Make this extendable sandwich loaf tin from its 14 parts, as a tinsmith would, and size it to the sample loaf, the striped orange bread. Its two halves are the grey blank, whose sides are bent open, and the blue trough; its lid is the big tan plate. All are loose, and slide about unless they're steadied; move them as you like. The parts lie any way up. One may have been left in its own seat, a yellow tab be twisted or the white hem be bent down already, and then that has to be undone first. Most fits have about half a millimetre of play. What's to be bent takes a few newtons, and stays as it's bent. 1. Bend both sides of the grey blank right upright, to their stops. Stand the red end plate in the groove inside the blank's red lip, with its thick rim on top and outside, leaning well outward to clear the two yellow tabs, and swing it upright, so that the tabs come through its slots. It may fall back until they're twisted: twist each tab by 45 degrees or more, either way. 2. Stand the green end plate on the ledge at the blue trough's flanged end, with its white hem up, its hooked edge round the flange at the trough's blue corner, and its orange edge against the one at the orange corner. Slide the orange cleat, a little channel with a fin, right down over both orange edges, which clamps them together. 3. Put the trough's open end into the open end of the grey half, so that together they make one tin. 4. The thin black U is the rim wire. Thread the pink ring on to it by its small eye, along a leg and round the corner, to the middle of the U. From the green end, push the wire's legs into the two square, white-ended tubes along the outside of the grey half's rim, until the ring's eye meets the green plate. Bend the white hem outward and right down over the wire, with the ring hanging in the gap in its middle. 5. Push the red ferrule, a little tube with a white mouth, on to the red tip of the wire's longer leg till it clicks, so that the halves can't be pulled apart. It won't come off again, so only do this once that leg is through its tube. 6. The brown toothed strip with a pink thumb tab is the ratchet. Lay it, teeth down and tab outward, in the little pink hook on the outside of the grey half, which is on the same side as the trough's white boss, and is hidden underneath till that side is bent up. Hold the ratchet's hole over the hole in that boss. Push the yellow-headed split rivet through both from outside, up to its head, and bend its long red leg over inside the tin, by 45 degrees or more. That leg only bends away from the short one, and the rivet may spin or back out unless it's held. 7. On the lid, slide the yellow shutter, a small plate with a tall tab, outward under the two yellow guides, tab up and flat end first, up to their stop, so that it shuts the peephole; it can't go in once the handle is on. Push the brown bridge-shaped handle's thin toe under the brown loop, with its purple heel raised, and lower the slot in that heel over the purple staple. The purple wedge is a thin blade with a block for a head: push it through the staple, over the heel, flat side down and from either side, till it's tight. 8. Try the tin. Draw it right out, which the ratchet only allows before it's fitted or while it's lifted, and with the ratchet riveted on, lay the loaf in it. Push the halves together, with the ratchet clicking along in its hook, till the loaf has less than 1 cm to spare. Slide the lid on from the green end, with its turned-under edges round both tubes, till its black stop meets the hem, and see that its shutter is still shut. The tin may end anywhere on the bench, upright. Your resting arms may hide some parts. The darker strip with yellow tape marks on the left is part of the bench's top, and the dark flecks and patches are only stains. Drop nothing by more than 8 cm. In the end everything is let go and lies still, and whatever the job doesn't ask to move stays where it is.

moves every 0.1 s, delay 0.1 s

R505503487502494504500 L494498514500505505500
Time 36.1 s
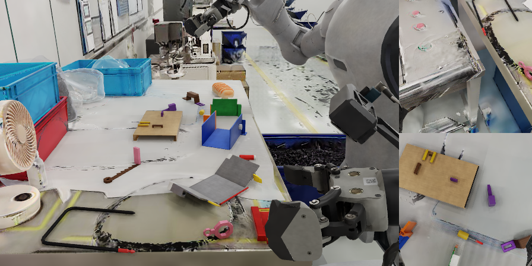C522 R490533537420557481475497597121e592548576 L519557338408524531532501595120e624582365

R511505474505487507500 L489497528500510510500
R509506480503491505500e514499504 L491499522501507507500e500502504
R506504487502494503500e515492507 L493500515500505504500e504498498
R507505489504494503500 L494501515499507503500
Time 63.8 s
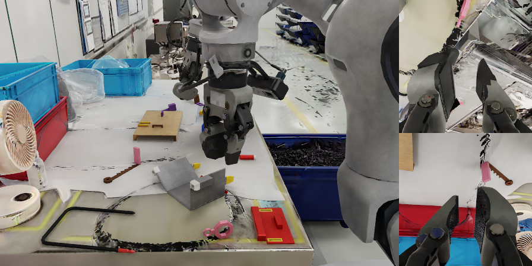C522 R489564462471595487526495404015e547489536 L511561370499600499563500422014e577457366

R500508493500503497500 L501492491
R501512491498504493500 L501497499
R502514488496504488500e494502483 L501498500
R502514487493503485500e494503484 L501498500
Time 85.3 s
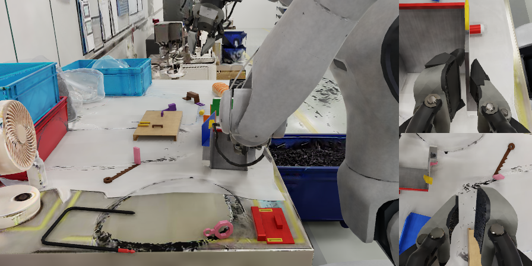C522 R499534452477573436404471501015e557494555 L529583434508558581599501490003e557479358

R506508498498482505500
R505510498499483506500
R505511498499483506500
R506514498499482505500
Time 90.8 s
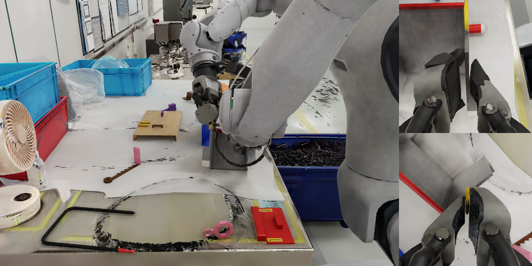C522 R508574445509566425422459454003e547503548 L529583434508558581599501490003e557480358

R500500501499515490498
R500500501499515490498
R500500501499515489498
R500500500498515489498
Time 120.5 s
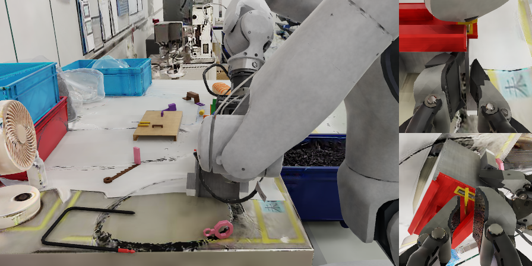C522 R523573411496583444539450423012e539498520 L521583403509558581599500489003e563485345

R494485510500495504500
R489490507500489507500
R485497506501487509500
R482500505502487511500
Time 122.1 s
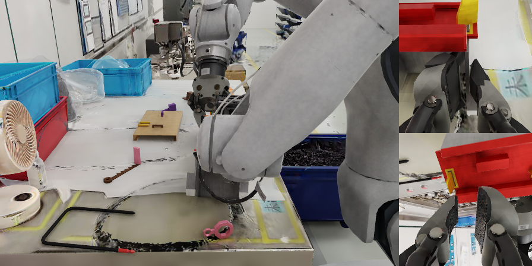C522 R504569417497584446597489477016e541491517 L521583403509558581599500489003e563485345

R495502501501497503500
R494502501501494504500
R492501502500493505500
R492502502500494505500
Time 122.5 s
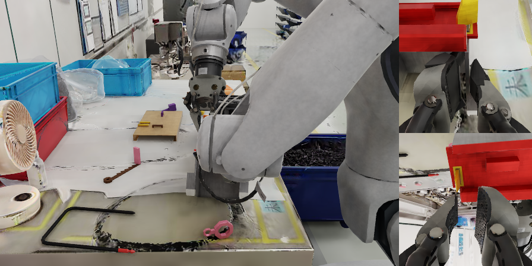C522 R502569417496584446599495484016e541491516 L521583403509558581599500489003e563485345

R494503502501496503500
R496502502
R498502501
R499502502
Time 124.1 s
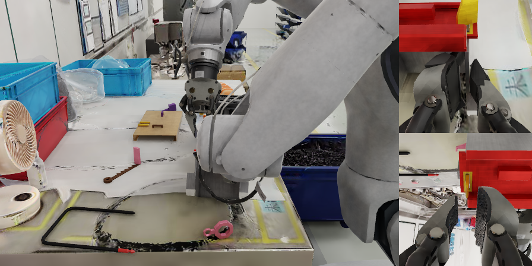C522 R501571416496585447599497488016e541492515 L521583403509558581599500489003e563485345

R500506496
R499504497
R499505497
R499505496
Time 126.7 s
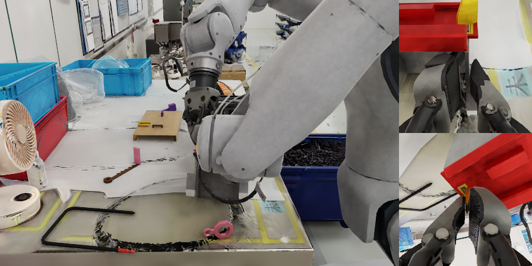C522 R500574414497584446572464441003e538498515 L521583402509558581599500489003e563485345

R500499499498515490498
R500499499498514491498
R500499500499514491498
R500499500499515490498
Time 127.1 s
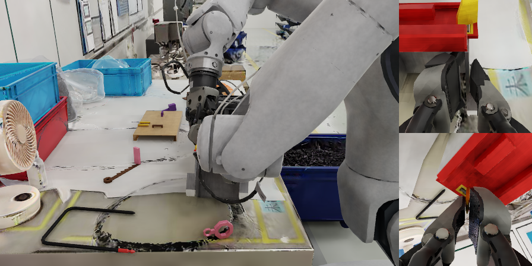C522 R501574414496583445552454428003e538500516 L521583402509558581599500489003e563485345

R500499499498515490498
R500500499499508494498
hold
hold
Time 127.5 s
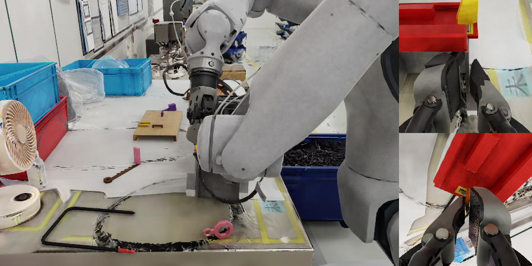C522 R501574414497583444538449423003e537502516 L521583402509558581599500489003e563485345

hold
hold
R500499500499500500514
R500499500500500500510
R500500500500500500507
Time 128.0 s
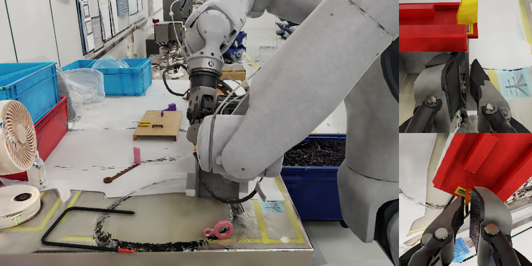C522 R501574414497583444539449423012e537502517 L521583403509558581599500489003e563485345

hold
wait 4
R500491506
R501483512
R496480523 L499500500500501501498
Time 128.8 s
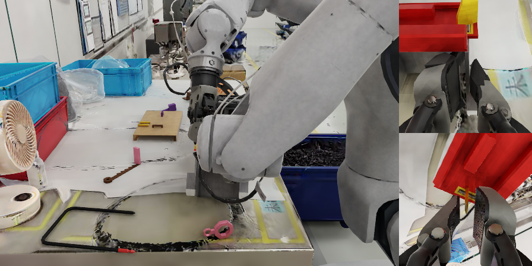C522 R501572416497583444539449423013e538500519 L521583403509558581599500489003e563485345

R493482531
R491484535 L499499501500502502498
R491486536 L499497502500507504498
R491487537 L498495503499511505498
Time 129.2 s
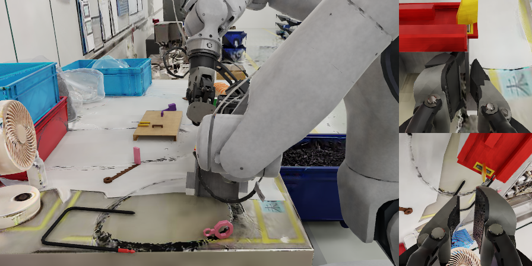C522 R500565428497583444539449423013e541496529 L521582403511558581599503484003e563485346

R490487537 L497494503499511506498
R493492524 L498496502500507504498
R493492524 L498497502500507504498
R495491530 L498496502500510506498
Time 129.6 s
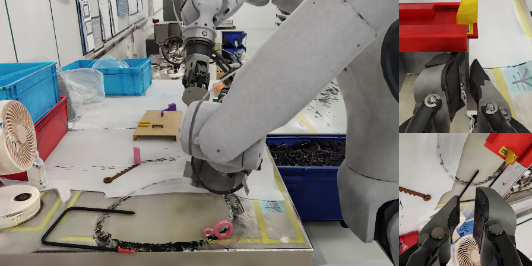C522 R498561438498583444539449423013e545494537 L521581403517560578596509472003e561485348

R490487537 L497494504500511507498
R493492524 L498497502499507504498
R496497510 L498496503499510505498
R500500503 L498495503499515508498
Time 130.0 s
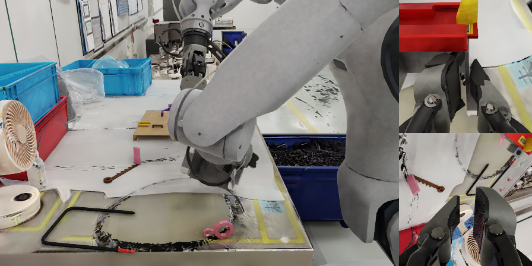C522 R495558448497582444538449423013e548493543 L520579404523562575590516459003e559484350

R501500502 L496494505499516510498
L496495505499516511498
L496495505498516511498
L496495505498516511498e499499503
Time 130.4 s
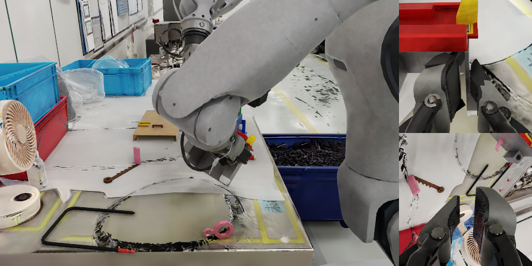C522 R496558448497582444539449423013e548493543 L519578406530567568575527440003e557483354

L496496504498516512498e500499501
L496497505499515512498
L496498504498515512498
L496498505497515512498
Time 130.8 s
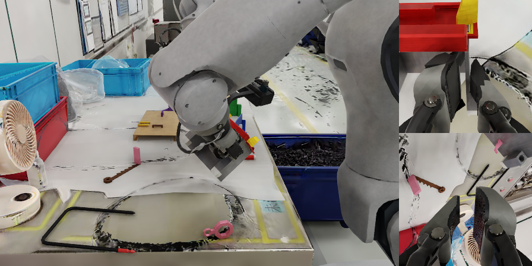C522 R496558448497583444538449423013e548493543 L517577407533574559554537424003e557482356

L497498505498516511498
L497498505498517510498
L497499504498517509498
L496498504499517508498e495500507
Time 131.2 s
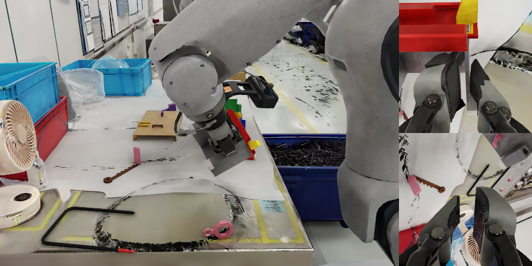C522 R496558448497583444538449423013e548493543 L516576409534580550529541414003e555480360

L496499504499518507498e494502507
L496500505499518507498
L497500505498518506498
L497500504498518506498
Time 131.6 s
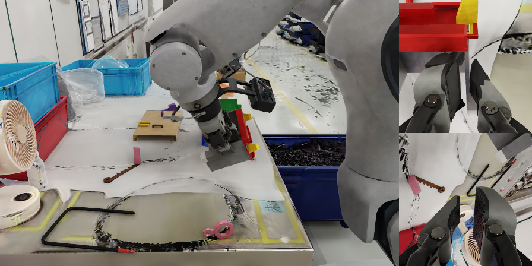C522 R496558448497583444538449423013e548493543 L514576410538584539502541409003e553480364

L496500504499518506498
L496501504499518506498
L496501504499518507498
L496501504499518508498
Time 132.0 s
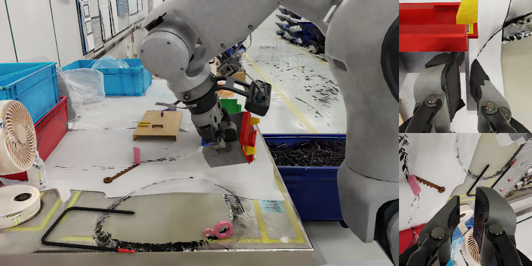C522 R496558448497583444538449423013e548493543 L513576412539588528475540412003e552479369

L496501504499518509498
L496501505498518509498
L496501505499517509498
L496501505499517510498
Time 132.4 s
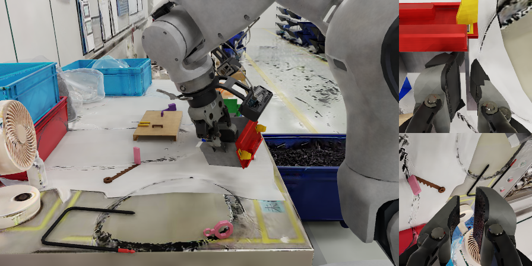C522 R496558448497583444538449423013e548493543 L511577413533593518449534421003e552477372

L496502504499517510498
L497502505499517509498
L497503504499517509498
L496504505499518509498
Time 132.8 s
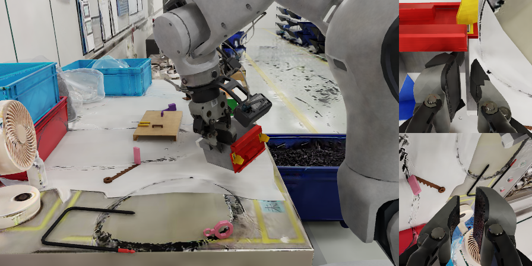C522 R496558448497583444538449423013e548493543 L510578415523597510427524436003e553474375

L496505505499518509498
L496506505499517509498
L497507505499517509498
L497507505500517509498
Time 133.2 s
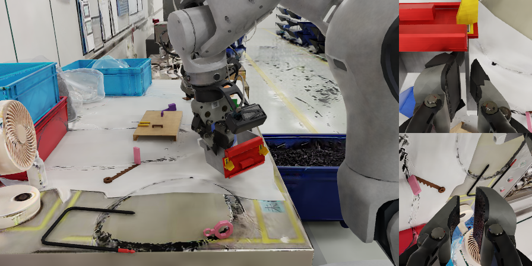C522 R496558448497583444538449423013e548493543 L508581417512599505411513456003e554472376

L498507504500514507498
L498508503499512506498
L499510502500508505498
L500510502500504502498
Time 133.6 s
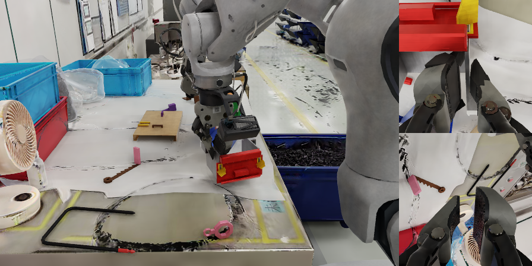C522 R496558448497583444538449423013e548493543 L507584418503600503404504472003e555472377

L500509501500503501498
L498508500
L499507500
L500507500500502501498
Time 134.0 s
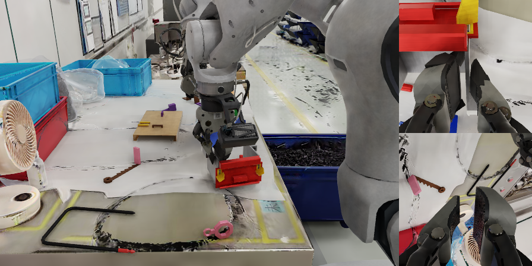C522 R496558448497583444538449423013e548493543 L507587419503600503403504474003e554473377

L499507500
L499507500499502501498
L499505500
hold
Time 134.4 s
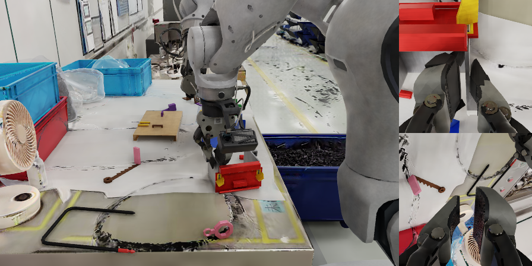C522 R496558448497583444538449423013e548493543 L507589419502600503403502476003e553474377

hold
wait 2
R507504508505494501500 L499500500500500500514
R515508516509488503500 L499500500500500500513
R518509519510486504500 L500500500500500500510
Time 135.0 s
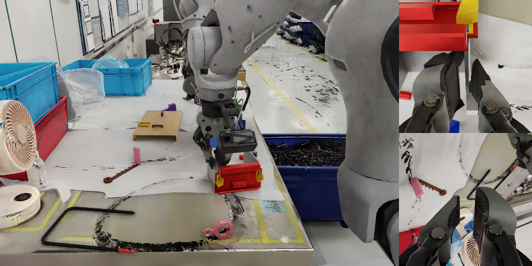C522 R498560451500586449546455423013e549491543 L507589419502600503403502476013e553474377

R519510519510485503500
R518509520510486503500 L500496500
R518509519510486503500 L500491499
R519509519510486503500 L500477499
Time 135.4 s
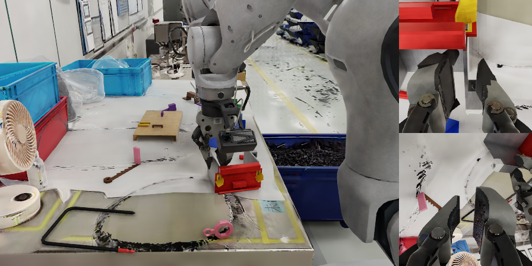C522 R506563459506593463563468429013e551488543 L507588419502600502403502477014e554473377

R518510519511486503500 L500466499e516482498
R511506511507491502500 L498475501e512486500
R511505511506491502507 L498490500
R515508516509487503507
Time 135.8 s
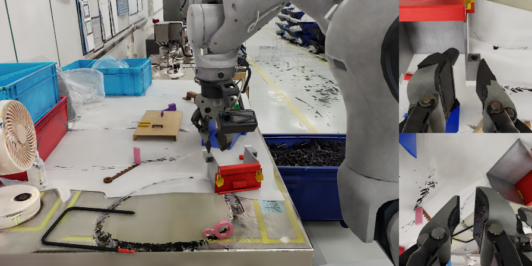C522 R512566465507596475574478437014e553485543 L506580419501600503403502477014e557469377

R519510519510485503505
R519510519510486503500
R518509518510487503500
R515507515508489503500
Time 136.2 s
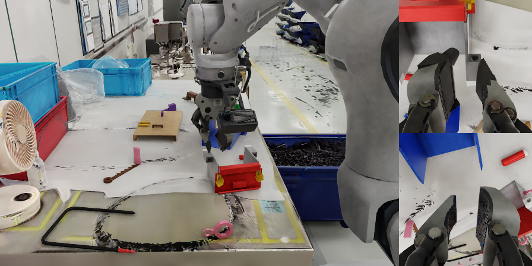C522 R519570472507599490586489451019e555483543 L506579419501600503403502477014e557469377

R512505511507491502500
R507503507504494501500
R506503505503495501500
R506503506503495501500
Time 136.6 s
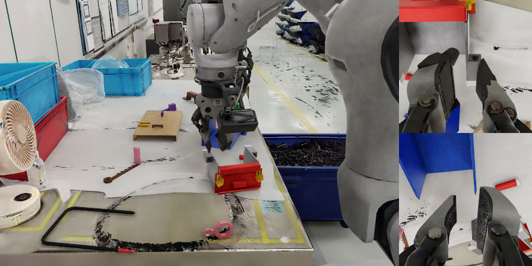C522 R523572476505600497591494459019e556481542 L506579419502600503403502477014e557469377

R506503506503495501500
R505503505503496501500
R504502505503497500500
R504502504503497500500
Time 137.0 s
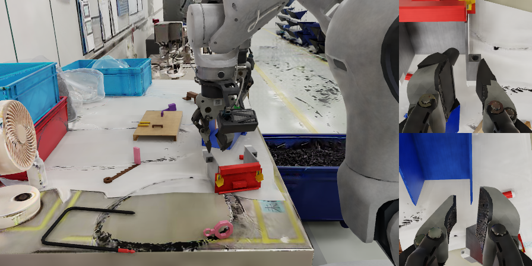C522 R525573478505600502593496463019e556480542 L506579419502600503403502477014e557469377

R504502504502497501500
R504502504502497501500
R502501502
hold
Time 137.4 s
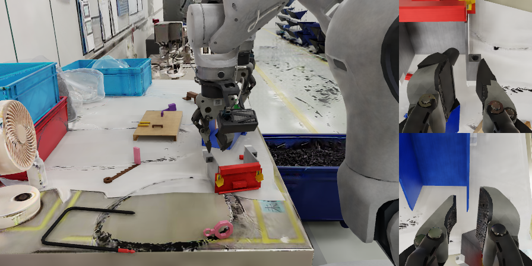C522 R526573479504600504594498466019e556480542 L506579419502600503403502477014e557469377

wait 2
R500512501
R500522501
R503525502
R503518501
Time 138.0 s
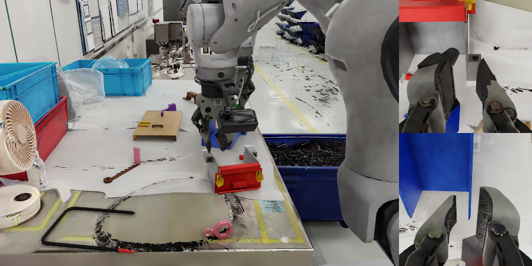C522 R526579479503600504594498467019e555481542 L506579419502600503403502477014e557469377

R502514501
R501512500
R501512500
R501510500
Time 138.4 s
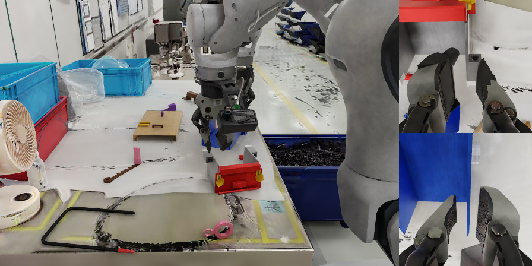C522 R526584480503600504594498467019e553483541 L506579419502600503403502477014e557469377

R501508501
R501506500500499500500
R501506500e499497494
R501507500e499497493
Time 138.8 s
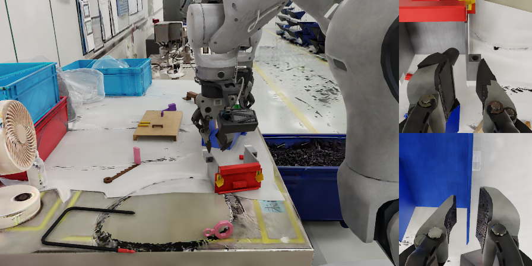C522 R526587480503600504594498467019e552484540 L506579419502600503403502477014e557469377

R500506501
R500504500500500500482
R500502500500500500482
R500501500500500499491
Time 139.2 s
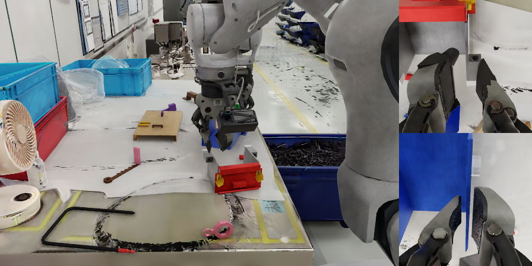C522 R526588480503600504595498468003e552483539 L506579419502600503403502477014e557469377

hold
hold
hold
hold
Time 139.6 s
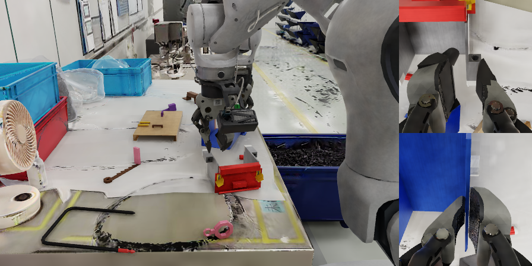C522 R526588480504600504595498468003e552483539 L506579419502600503403502477014e559468376

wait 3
R500488499 L502489488
R500476499 L504477477
R493476488499496501498 L503471472
R488483478499494502498 L503472474
R491490481500495501498 L502482482
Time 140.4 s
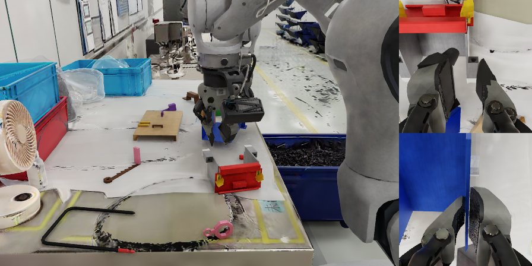C522 R524581477504600505596498471003e552481537 L508570409502600503403503477014e564465370

R491497477500493500498 L502484484
R487501470500491500498 L504482481
R487502469500492501498 L502481481
R490504473500493500498 L501489490
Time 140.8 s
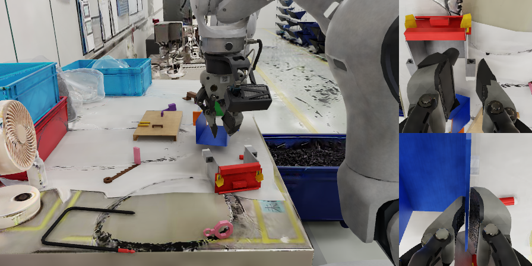C522 R520581467503600505598498481003e549482529 L509563402502600502403502477014e569463365

R491505477500493500498 L500497498e501503492
R492505480500494500498 Le499504493
R494503483499496500498
R496501489
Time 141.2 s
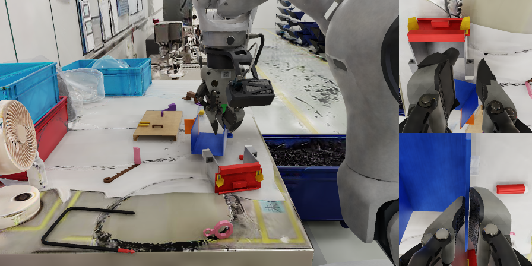C522 R517583460504600506599497489003e545485522 L509562401502600503403502477014e570463363

R498503494
R499506497
R499507498500499500498
R499506499e500498493
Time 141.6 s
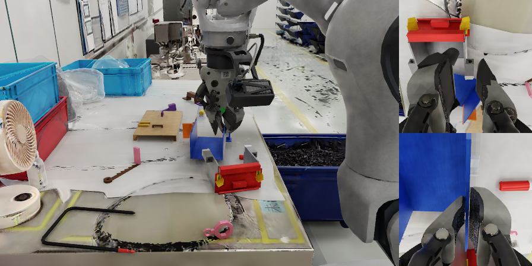C522 R516585459503600505599497490003e544486520 L509562401502600503403502477014e570463363

R499505499e501497493
R498504500
R498504499
R498503499 Le499504495
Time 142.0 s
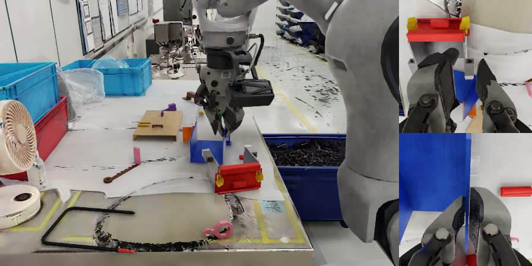C522 R516588458503600505599497490003e544486518 L509562401502600503403502477014e570463362

Le499503495
hold
hold
hold
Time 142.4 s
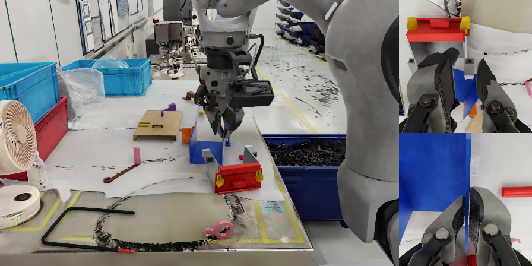C522 R516588458503600505599497490003e544486518 L509562401502600503403502476014e570464361

hold
R500500500500500500514
R500500500500500500513
R500500500500500500510
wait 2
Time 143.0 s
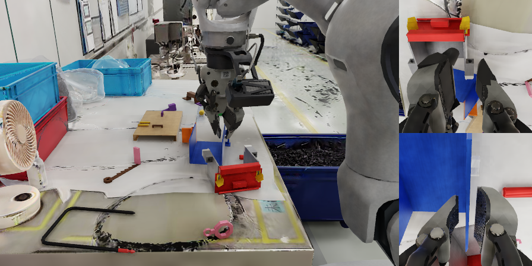C522 R516588458503600505599497490015e544486518 L509562401502600503403502477014e570464361

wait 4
R500495499
R500491499
R500476499
R500464498
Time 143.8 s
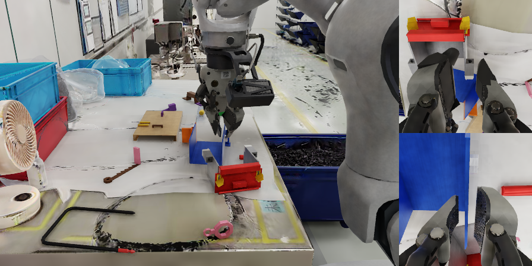C522 R517585458504600506599496490015e545485518 L509562401502600503403502477014e570464361

R498474497
R497490498
hold
hold
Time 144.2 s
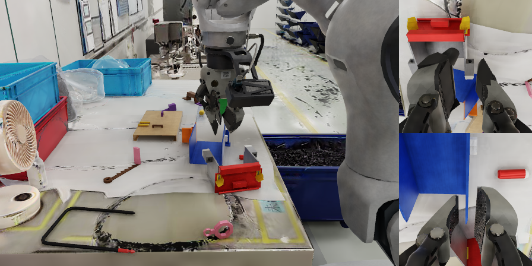C522 R516578458503600505599497490015e546482519 L509562401502600503403502477014e569464362

R487498508500505500500 L501504514502503500500
R475498515501510499500 L501509529505506501500
R468499520501512499500 L502511537506508501500
R478500513500508499500 L503508525504505500500
R478499514500509499508 L503508525504505500500
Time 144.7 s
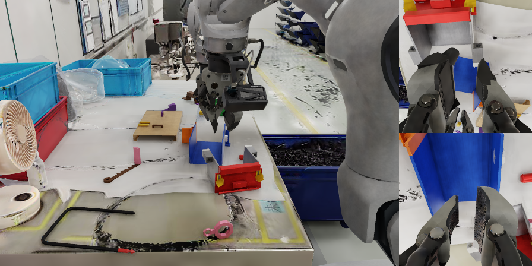C522 R506578464505600506597497477015e546484521 L510565413501600509401503485014e566466363

R474499516500511499508 L502510531505507501500
R468498520500513499505 L503511536506508500500
R479499514500508499500 L503508525504505500500
R478500514500508500500 L502508525504505500500
